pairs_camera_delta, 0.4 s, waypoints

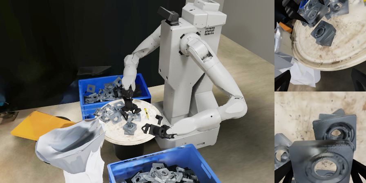R -55 187 1920, 7 85 51, -65 43 -62, 81. L 72 258 1729, -56 4 83, 79 32 52, 89. Camera 1352, 0 -83 -56

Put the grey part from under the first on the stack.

R: position x=-1 y=+36 z=-22 rotation rx=+0.0 ry=-0.7 rz=-0.3 grip=-27 | L: position x=+0 y=+0 z=+0 rotation rx=+0.0 ry=-0.1 rz=+0.0
